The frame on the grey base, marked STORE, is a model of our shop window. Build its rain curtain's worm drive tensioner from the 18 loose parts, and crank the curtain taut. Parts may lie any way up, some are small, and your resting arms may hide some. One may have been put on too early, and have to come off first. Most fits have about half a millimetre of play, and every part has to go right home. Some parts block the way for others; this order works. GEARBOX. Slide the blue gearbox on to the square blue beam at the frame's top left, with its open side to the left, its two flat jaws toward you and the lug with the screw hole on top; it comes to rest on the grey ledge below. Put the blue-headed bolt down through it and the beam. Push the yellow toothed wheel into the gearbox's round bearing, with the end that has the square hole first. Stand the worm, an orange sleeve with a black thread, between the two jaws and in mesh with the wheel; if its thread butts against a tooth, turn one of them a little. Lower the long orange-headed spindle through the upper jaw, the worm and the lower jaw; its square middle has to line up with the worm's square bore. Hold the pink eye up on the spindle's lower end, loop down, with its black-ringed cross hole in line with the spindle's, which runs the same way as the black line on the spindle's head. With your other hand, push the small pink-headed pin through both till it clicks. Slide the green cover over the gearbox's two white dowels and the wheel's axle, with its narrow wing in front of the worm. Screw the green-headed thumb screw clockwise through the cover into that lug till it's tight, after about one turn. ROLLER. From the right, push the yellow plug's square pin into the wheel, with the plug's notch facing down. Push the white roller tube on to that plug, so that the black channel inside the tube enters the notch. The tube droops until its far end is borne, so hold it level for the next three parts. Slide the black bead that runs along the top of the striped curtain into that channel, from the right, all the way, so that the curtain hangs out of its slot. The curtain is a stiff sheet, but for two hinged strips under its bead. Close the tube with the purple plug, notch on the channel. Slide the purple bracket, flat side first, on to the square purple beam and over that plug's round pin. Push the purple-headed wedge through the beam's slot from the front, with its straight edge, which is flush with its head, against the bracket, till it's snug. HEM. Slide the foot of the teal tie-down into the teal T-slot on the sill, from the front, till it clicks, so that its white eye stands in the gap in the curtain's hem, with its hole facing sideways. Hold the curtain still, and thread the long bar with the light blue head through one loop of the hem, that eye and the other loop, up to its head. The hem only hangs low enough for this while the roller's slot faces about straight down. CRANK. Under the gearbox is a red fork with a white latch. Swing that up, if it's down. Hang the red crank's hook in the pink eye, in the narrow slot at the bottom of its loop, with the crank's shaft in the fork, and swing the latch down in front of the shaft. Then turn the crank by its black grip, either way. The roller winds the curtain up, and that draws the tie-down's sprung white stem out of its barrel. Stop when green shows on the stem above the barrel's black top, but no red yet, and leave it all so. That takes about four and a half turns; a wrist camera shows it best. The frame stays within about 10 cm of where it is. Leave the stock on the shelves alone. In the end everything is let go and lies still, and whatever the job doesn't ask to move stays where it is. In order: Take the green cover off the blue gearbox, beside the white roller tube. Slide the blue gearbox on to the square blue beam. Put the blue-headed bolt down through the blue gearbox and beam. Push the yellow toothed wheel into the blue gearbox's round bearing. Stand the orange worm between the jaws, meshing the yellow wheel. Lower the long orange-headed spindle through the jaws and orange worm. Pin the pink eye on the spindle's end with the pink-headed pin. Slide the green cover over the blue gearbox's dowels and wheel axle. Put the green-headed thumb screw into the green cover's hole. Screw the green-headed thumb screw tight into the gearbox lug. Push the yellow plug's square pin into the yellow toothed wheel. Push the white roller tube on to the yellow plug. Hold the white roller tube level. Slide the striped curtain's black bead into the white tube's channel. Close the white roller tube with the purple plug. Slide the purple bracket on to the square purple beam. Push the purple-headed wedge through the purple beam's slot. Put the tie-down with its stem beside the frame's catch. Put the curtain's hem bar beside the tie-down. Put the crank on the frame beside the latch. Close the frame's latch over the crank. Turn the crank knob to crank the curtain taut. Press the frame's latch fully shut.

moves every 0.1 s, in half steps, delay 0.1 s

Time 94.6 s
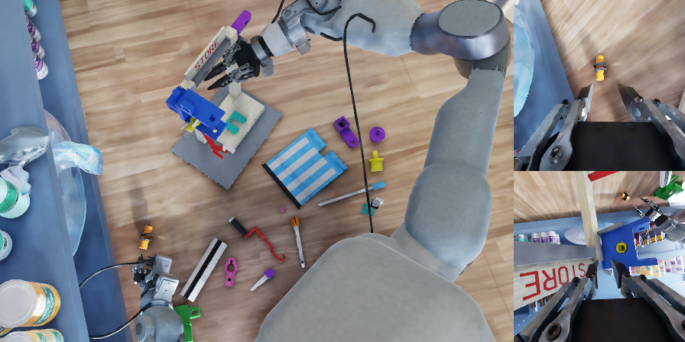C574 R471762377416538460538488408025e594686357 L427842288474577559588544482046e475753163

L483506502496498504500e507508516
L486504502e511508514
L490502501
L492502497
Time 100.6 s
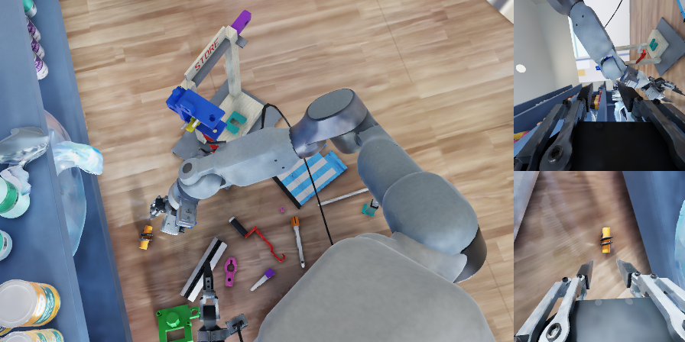C574 R432840311453587484412456516045e545731339 L474765276495494600491599505046e470718127

R489506497497506497500
R490506495496504496500
R489506497496504496500
R490504498
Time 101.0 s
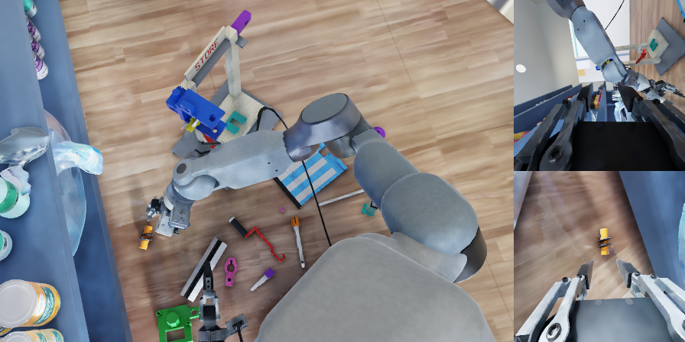C574 R430842310455588483411458520045e542732337 L474765276495494600491599505046e470718127

R496502501
hold
hold
hold
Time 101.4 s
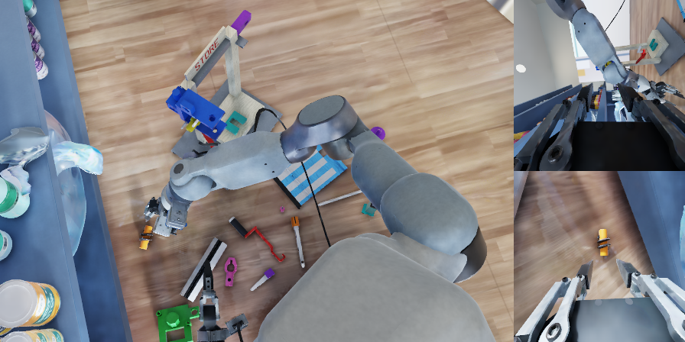C574 R430842310455588483411459520045e540732336 L474765276495494600491599505046e470718127

R494512500497500500488
R487526498496498501488
R483536499496498501491
R484538501494498500500
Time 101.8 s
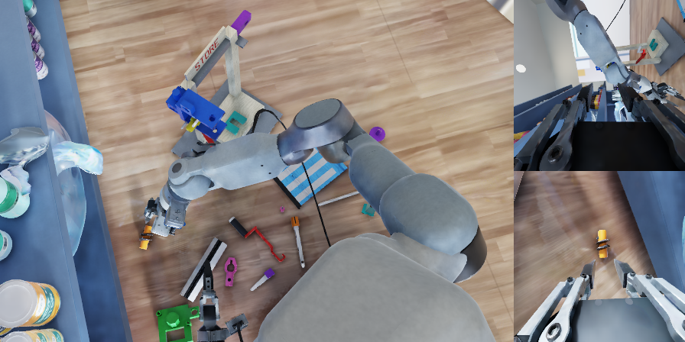C574 R427845309455587480411458520035e538734334 L474765276495494600491599505046e470718127

R487536501
R489530502
R492526497
R496516498
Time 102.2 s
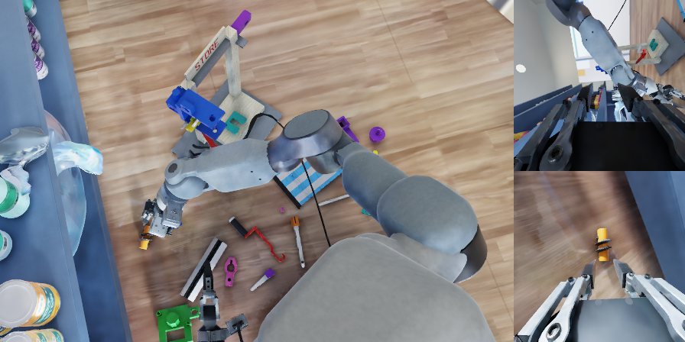C574 R424851309455587478411459520035e533735330 L474765276495494600491599505046e470718127

R499514499
R496514498
R495516494
R496516496
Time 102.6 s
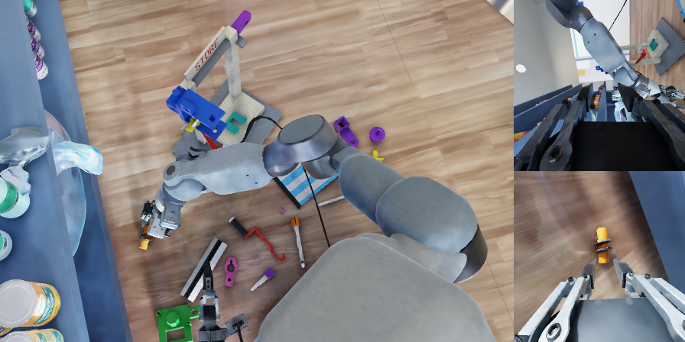C574 R423853308455587478411459520035e531736327 L474765276495494600491599505046e470718127

R497516497
R497512497
R500508497
R501504499
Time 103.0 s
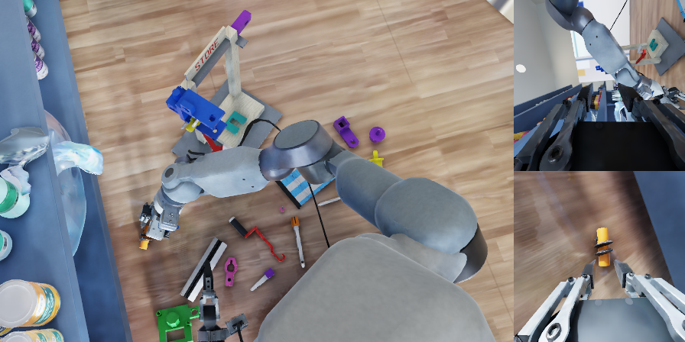C574 R422855308455587479411459521035e529737326 L474765276495495600491599505046e470718127

hold
hold
R500502500500500500465
R500500500500500500465
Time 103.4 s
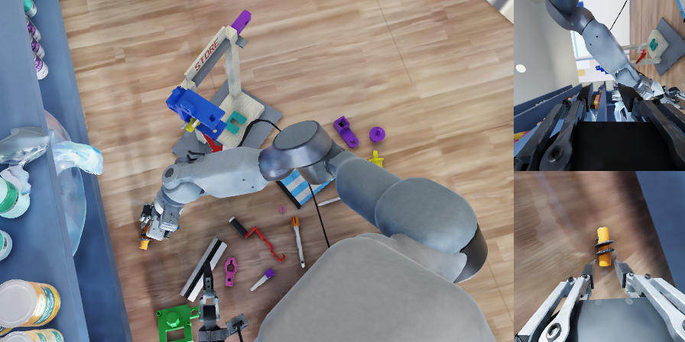C574 R423855308455587479411459520024e529737325 L474765276495495600491599505046e470718127

R500500500500500500476
R500500500500500500481
R500500500500500500481
R500500500500500500481
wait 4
R500486500 L484528498495494510505
R500474500 L468554498488488519505
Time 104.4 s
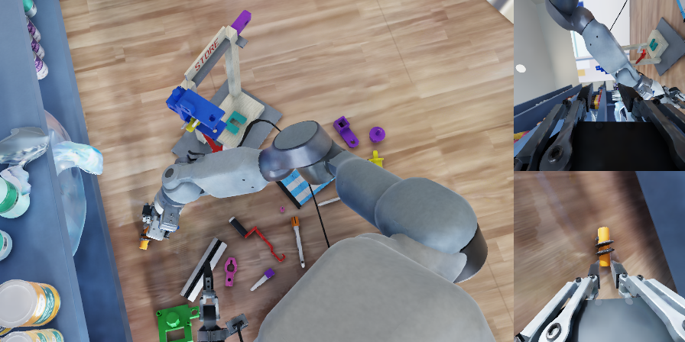C574 R423855308455587479411459520020e530737326 L474766276494495600488599504048e471718127

R499474501 L472548499490490515500
R494472500 L472544496491492517500
R497470500 L466556493489492521500
R496470501 L468554492488492517500
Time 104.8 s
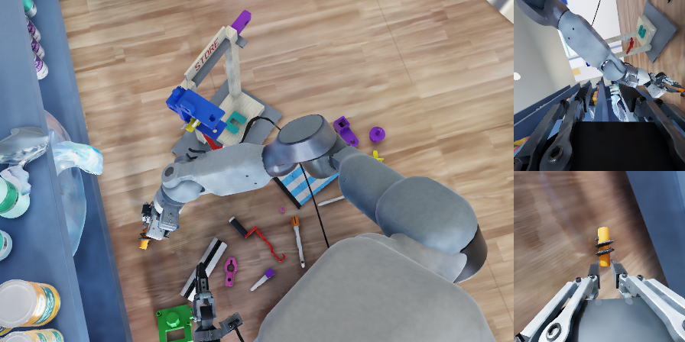C574 R423850308455587479411459520020e532736329 L468777275488502599475597495051e473721128

R496466498490508501490 L468554492488490517500
R500460494480518502490 L465558492489490521500
R503466497482516501490 L469554491490490518500
R507466488480516499490 L468556495488490519500
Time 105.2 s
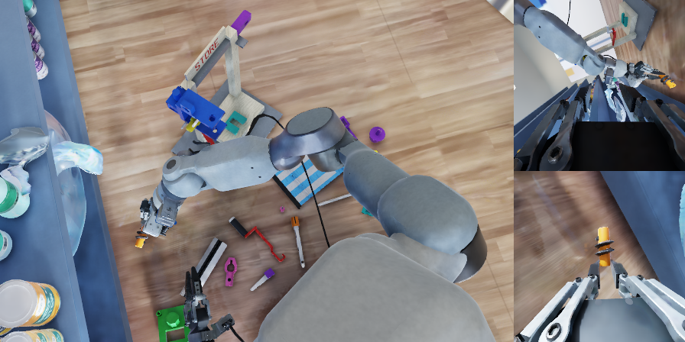C574 R424844308453585475413461531020e537735332 L461788273480508598463592485051e475724130

R508458479476520501490 L465560497487490521500
R508468485483514502490 L472546499490492515500
R513468479482516501490 L470542506490490518500e542530515
R518456469473522501490 L467548515487488524500e554540523
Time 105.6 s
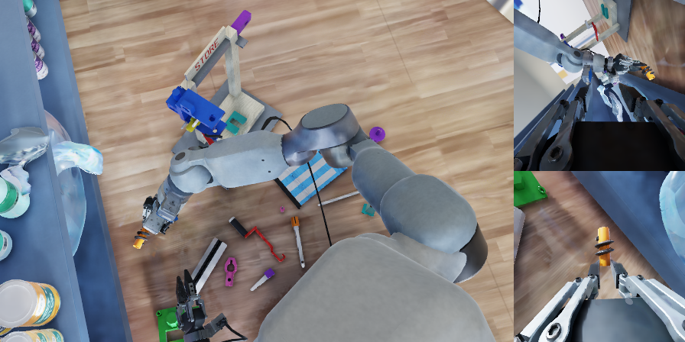C574 R425837304449581469418467547020e545736334 L456797274473513596452584476051e478729133

R525450465470524500490 L457546524484484526500
R528452463472524502490 L458534537485484528500
R530452458472524502490 L476512530492490515500e539532527
R535454459472524502490 L495504513e539514513
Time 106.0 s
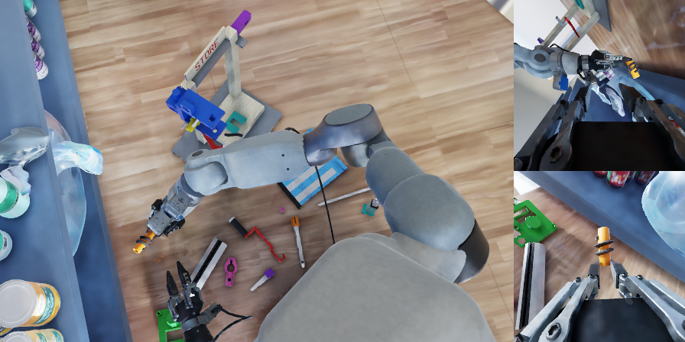C574 R431829297443574463429478566020e557739334 L450804279462516591442573463051e486736137

R535454461472524502490 L494502497
R537454463470522500490 L496498498
R538456470470522500490
R536460477472524502490e574514474 Le531504504
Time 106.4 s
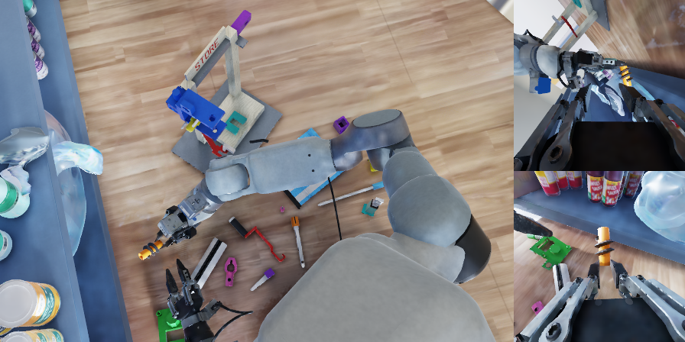C574 R438820291436565459441493580020e570741332 L449804279462517591443573462051e490737138

R523476487483516502490e550512478 Le535504505
R522480488484512501490 L496500498
R520476495483514502490
R524480499484516501490
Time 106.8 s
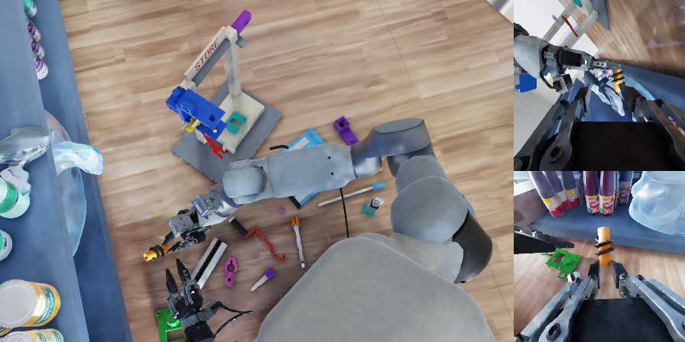C574 R443816288431559458450503587020e580743328 L449804279462517591443573462051e494737139

R516486496489510500490 Le527504505
R510486499490508501490 Le530504505
R510486505490508501490 L499502496
R514490506492508500490
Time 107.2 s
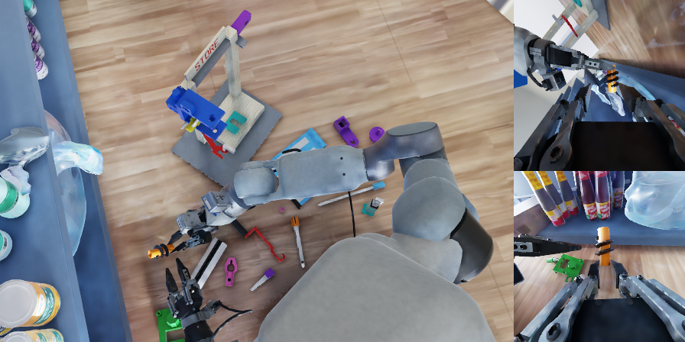C574 R446813288428556459456510589020e585743327 L449804279462517591443573462051e496738139

R510488505492508500490
R510488505490508501490
R510490505490508501490 Le521502505
R507494504494506500490 Le521502505
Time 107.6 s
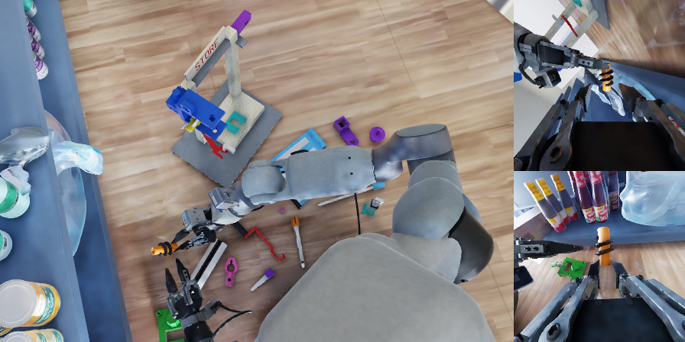C574 R449812288426554459461516591020e589742326 L449804279462517591442573463051e497738139

R503494503
R500496503
hold
hold
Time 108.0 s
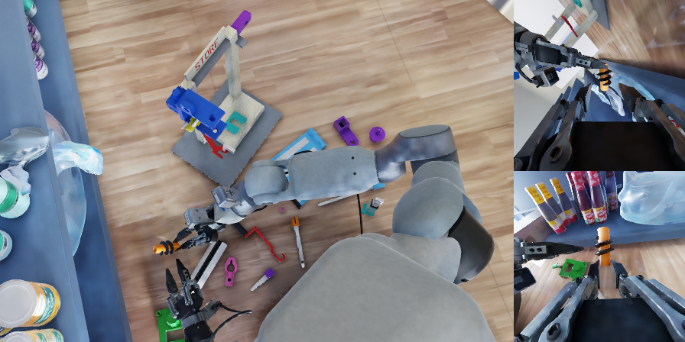C574 R449811289426553459462517591020e590742325 L449804279462517591443573462051e498738140

hold
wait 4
L491504522500500497500
L485508539502500496500
L482502545502500496500
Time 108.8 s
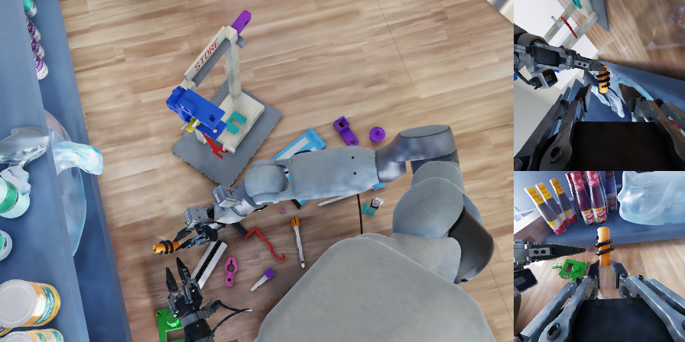C574 R449811289426553459462517591020e590742325 L448805282462517591444574462051e498740142

L488504536
L489502529
L491502525
L495502515
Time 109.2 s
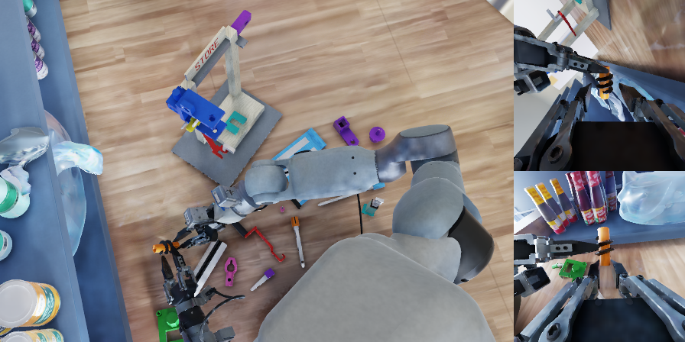C574 R449811289426553459462517591020e590742325 L445806288462518591445574462051e497743146

L497502514
L495502515
L494502517
L494502517
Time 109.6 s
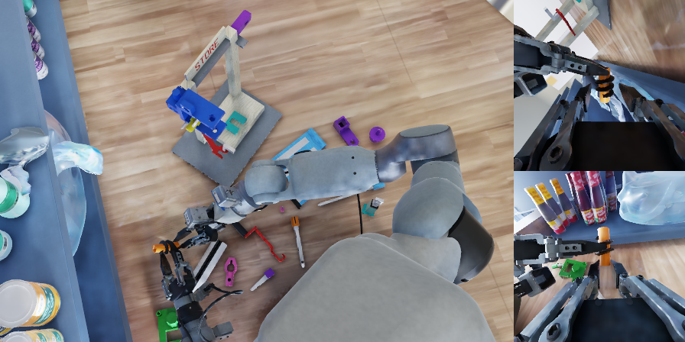C574 R449811289426553459462517591020e590742325 L444806290462518591445574462051e496745148

L495502518
L497500514
L498500507
hold
